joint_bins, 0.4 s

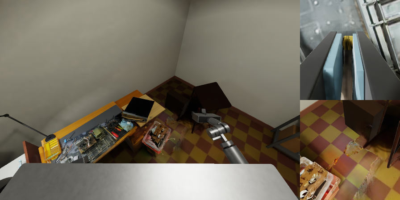R joints 111 -90 72 80 -10 -52 -157, 547 -389 291, 77 1 -64, 0 -100 -3, 82. L joints -71 -87 91 -75 12 38 -37, 264 535 19, 32 16 -94, 44 -90 0, 6. Torso joints 208. Base. Camera 72 0 951, 69 -1 -73, 0 -100 1

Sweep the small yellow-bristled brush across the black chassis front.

128 128 128 128 128 128 128 255 134 129 131 90 125 160 131 0 128 128 128 128
